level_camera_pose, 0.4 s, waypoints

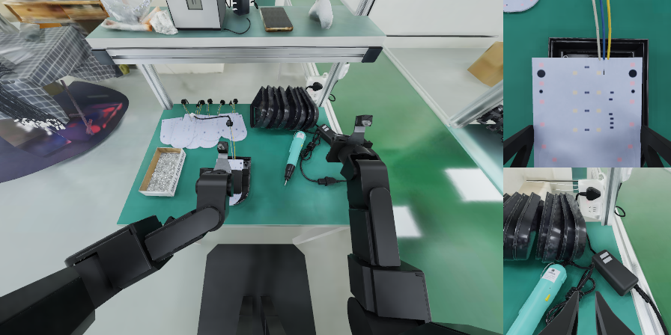R 266 388 333, 2 37 93, 100 0 -2, 14. L -76 464 230, 2 83 55, 100 0 -3, 91. Base. Camera 537, 0 87 50, 100 0 0
R566597333502537593600500498014 L481616308502583555600500497091 B500500500

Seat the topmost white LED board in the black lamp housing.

R566597333502537593600500498015 L483619312501586551600500497081
